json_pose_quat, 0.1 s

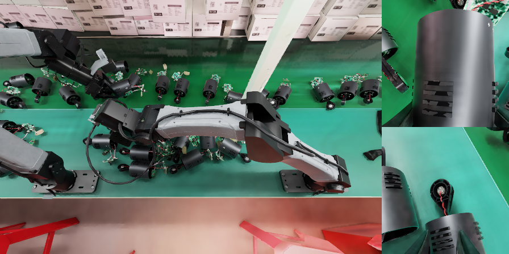R 173 246 65, 38 63 -68, 91 -37 17, 24. L 310 284 93, 5 -59 -80, -85 -45 28, 52. Camera -84 -5 560, 46 0 -89, 0 -100 0
{"right": {"position": [0.173, 0.246, 0.065], "rotation": [0.154, -0.740, -0.542, -0.368], "gripper": 0.024}, "left": {"position": [0.310, 0.284, 0.093], "rotation": [0.262, 0.833, -0.456, 0.174], "gripper": 0.052}}

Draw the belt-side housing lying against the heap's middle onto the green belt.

{"right": {"position": [0.174, 0.243, 0.051], "rotation": [0.143, -0.747, -0.540, -0.360]}, "left": {"position": [0.331, 0.288, 0.120], "rotation": [0.243, 0.857, -0.405, 0.204], "gripper": 0.047}}
